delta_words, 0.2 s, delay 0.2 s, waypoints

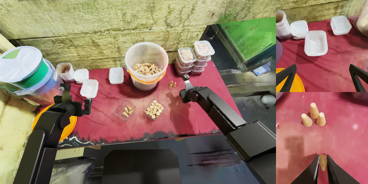R 255 633 339, -17 87 47, 94 0 35, 15. L -266 509 251, 10 61 78, 99 1 -13, 98. Base. Camera 654, 0 87 49, 100 0 0

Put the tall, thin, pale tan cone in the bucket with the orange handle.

R left 12 up 61 away 3 tipaway 0 close 6 L right 0 cw 1 open 2 B500500500
